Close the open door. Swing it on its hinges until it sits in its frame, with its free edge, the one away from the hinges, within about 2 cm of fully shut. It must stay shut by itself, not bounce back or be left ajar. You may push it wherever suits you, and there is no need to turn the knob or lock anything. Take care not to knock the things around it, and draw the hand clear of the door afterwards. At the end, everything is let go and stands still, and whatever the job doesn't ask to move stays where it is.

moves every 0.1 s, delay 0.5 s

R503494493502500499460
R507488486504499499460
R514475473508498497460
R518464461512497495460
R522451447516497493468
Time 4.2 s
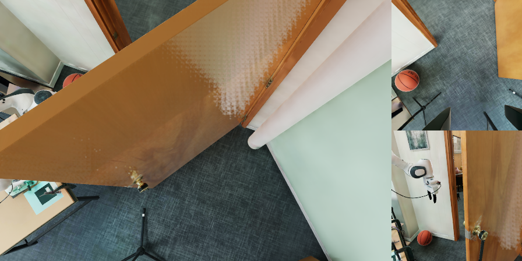C578 R342871346499600504560504420080e257758274

R523443437518496492487
R522439432520496491500
R521438431520496491500
R520439433520496490500
R521441435519496489500
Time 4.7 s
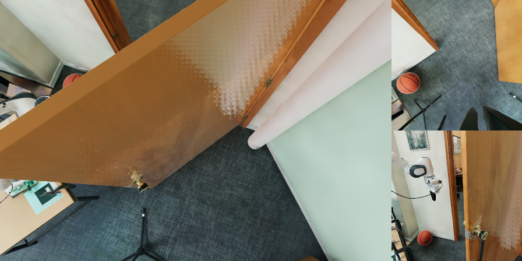C578 R349864337502599512561508421000e253759269

R523441436519496489500
R526441436518496489500
R529442435518497488500
R531442434517497488500
R533444434517497488500
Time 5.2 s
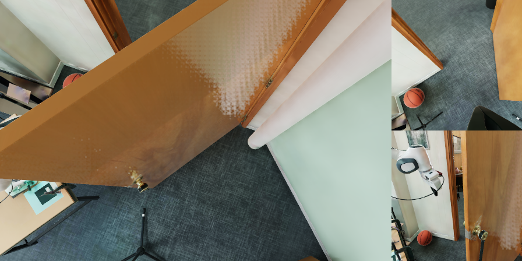C578 R361843311514593535564519426000e240764255

R535445435516497487500
R538447435516497486500
R541449435515497486500
R545452434515497485500
R549455434514497485500
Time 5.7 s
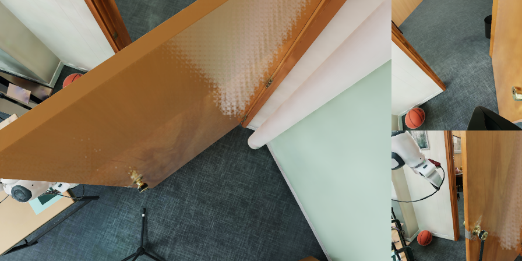C578 R372823284527579554568524431000e235769245

R554461438512497485500
R556466442510497485500
R560471453508497485500
R562474461507497486500
R563478478507498486500
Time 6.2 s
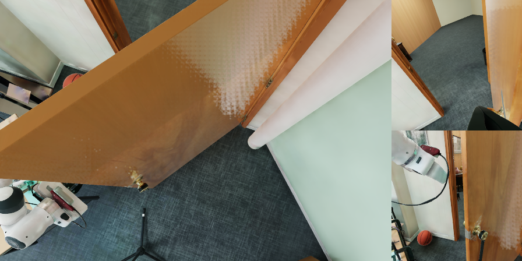C578 R386806258540560569573525436000e242773235

R562480491506498487500
R555483507505498489500
R549486517504499491500
R538488525503499493500
R529490528502500494500
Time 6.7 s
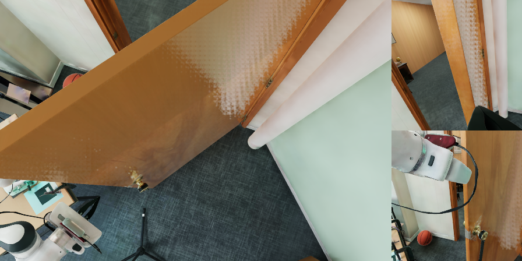C578 R406798240549542577577521440000e258777225

R520492527501500496500
R514494524501501497500
R509495519
R505497516
R503498510
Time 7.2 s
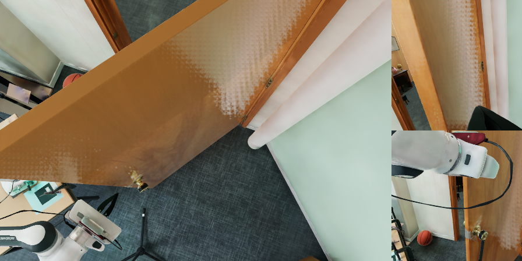C578 R423795249550535579580517442000e272780222

R502499505
R502499501
R502499499
R502498499
R502498499
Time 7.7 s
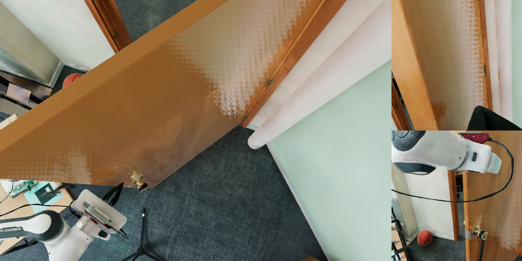C578 R426794257550533580580516443000e275780222

R502498499
R502498499
R499498503
R496499506
R491501511
R488502514498500499500
R482503521497499499500
R478503527496499498500
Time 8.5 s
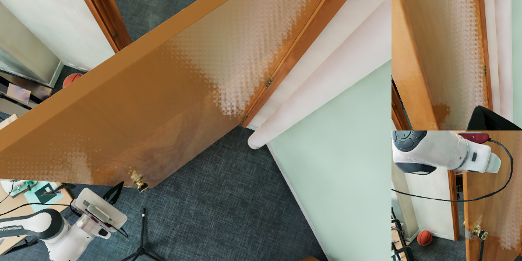C578 R426794257551532580580516442000e274780222

R470504542495497499500
R464504553494495499500
R458505566494494499500
R454505576493493498500
R453505583493493498500
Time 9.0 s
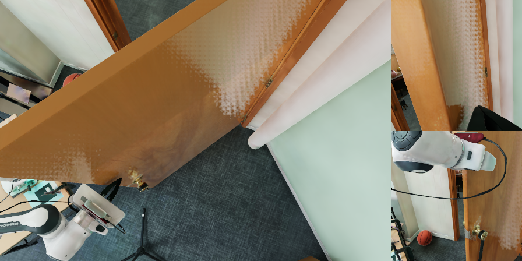C578 R423793262552532579580515441000e270779223

R453505587493493498500
R455505589494493499500
R456505589494493499500
R459504588495493499500
R461504587495493499500
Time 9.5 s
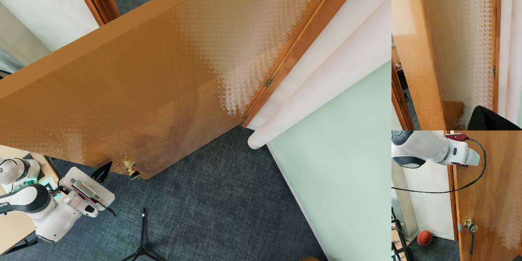C578 R411792282550537578582508444000e261775227

R464503587495494499500
R468503587494494499500
R472501589494494499500
R475500591494494499500
R479500593494494499500
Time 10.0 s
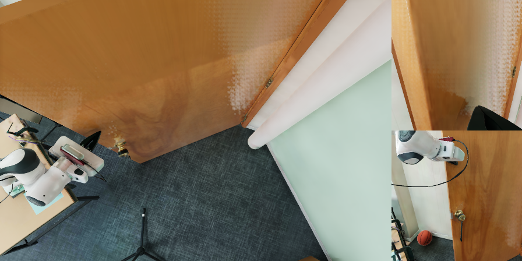C578 R398793314545542579587501450000e257771233

R482499594494494499500
R486497595494494499500
R491494596495494499500
R496492597495494498500
R500491598494495498500
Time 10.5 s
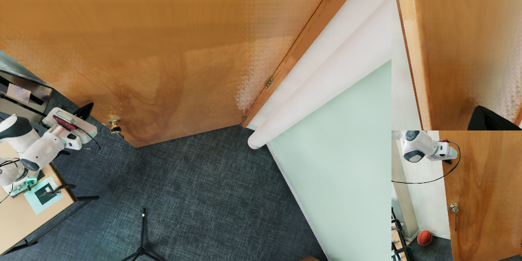C578 R388795344541548577589495456000e260766242

R504491599495496498500
R506491601495496498500
R510491602497498498500
R513490602
R515490602
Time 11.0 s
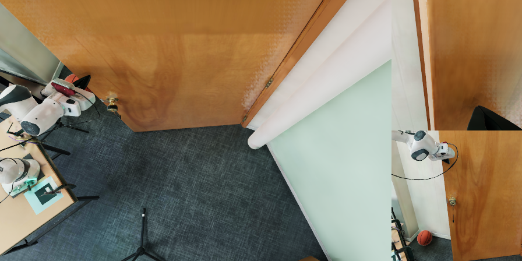C578 R383796375536553577593490463000e269761259

R517489603
R518489598
R519488595
R519488585
R519488577
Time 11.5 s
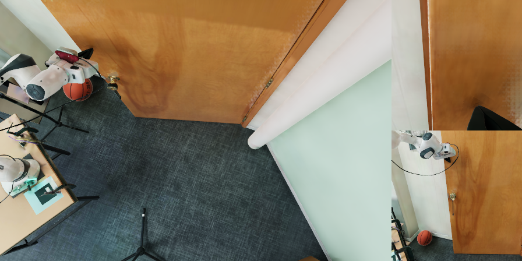C578 R385797407535556575593487466000e276761285

R518487566
R517486558
R515484548
R512483541
R509483534
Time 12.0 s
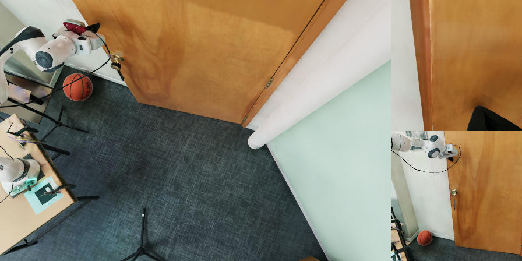C578 R390798436535557574593487466000e282769310

R507483529
R505483524
R504483520
R503483517
R501483515
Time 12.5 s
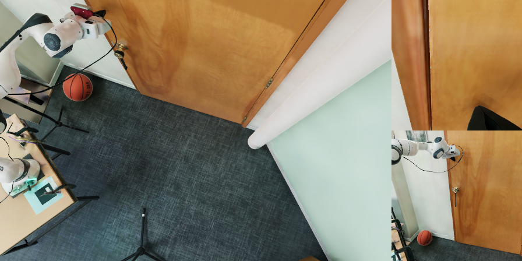C578 R395799451535557574593487466000e289780324

R500483513
R500483511
R499483509
R498483507
R500500500500500500500
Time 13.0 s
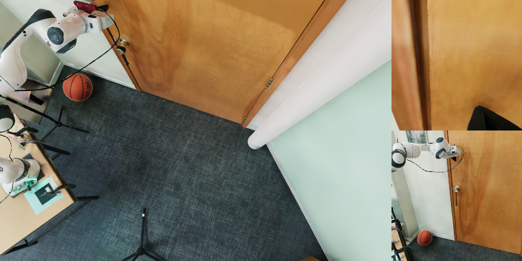C578 R397798456535557574593487466000e292786329

R500500500
hold
R498495501
R497490501
R492486491
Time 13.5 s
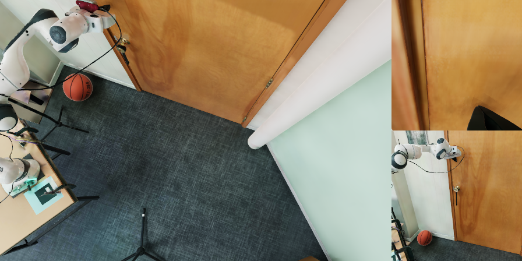C578 R398800457535558574593487466000e294788330

R489486481
R482486464
R473485451
R465485441501497500500
R459486436500496501500
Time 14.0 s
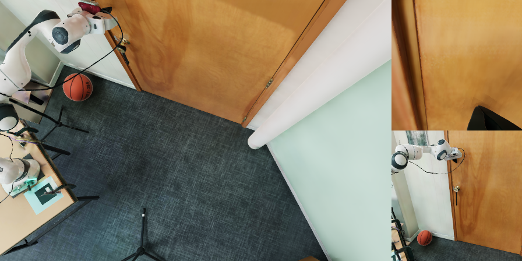C578 R399804456536559573593487465000e293787329

R458488439500496501500
R459491444500496501500
R463492454500496500500
R468493463500496500500
R474492474500496499500
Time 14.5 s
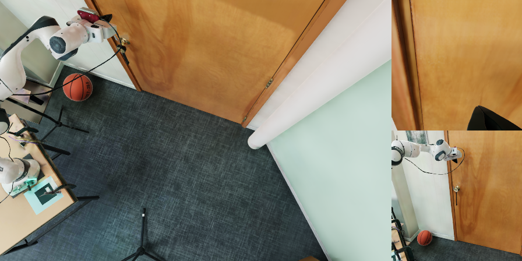C578 R399803443538558572592486462000e288778321

R479491481500497498500
R483490488500497497500
R486489493500497497500
R488488495500497497500
R489487496500498497500
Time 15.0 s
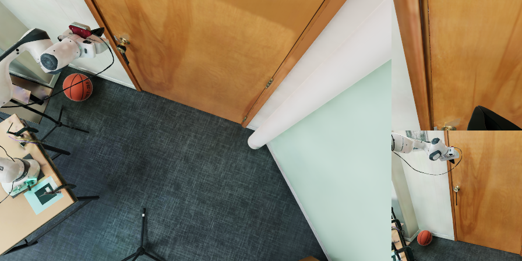C578 R391803428536558573592489463000e282767308

R490486496500498497500
R490486496500498497500
R490486496500498498500
R491486496500498498500
R491486497500498498500
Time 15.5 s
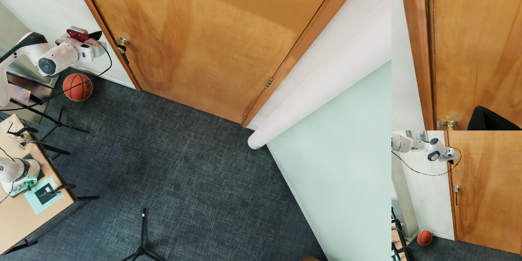C578 R390804426535559573593489464000e281766304

R491486497500498498500
R491486497500498498500
R491486497500498498500
R491486497500498498500
R491488497
R493492497
R496497497
R498500498
R499502499
hold
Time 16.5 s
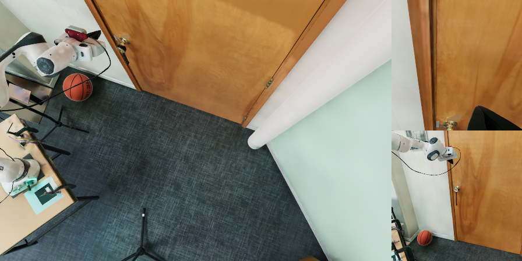C578 R388802426536558573593487465000e281765303

R499501500500500500540
R500500500500500500540
R500500500500500500540
R500500500500500500540
R500500500500500500534
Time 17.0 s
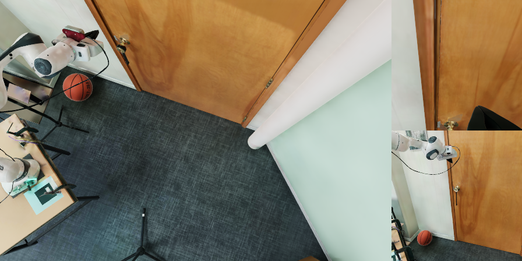C578 R387801425535558574593487466000e280764301

R500500500500500500518
hold
hold
hold
hold
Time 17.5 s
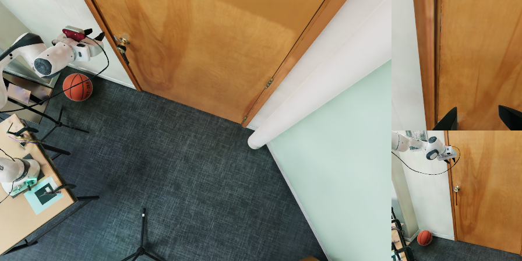C578 R387801425535558574593487466075e280764301

hold
hold
hold
hold
hold
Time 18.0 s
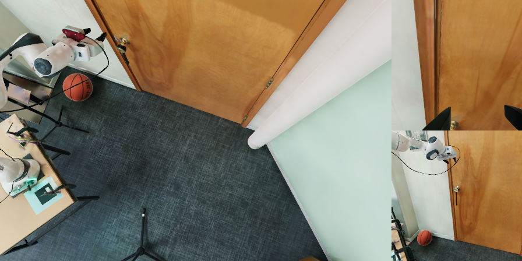C578 R387801425535558574593487466079e280764301

hold
hold
hold
hold
hold
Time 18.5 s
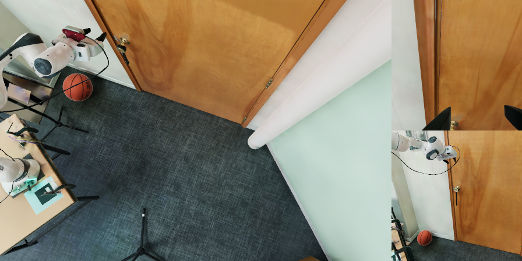C578 R387801425535558574593487466079e280764301

hold
hold
hold
hold
hold
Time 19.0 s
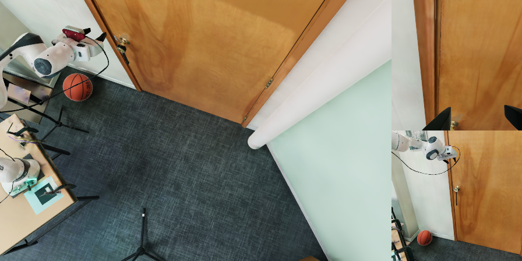C578 R387801425535558574593487466079e280764301

done
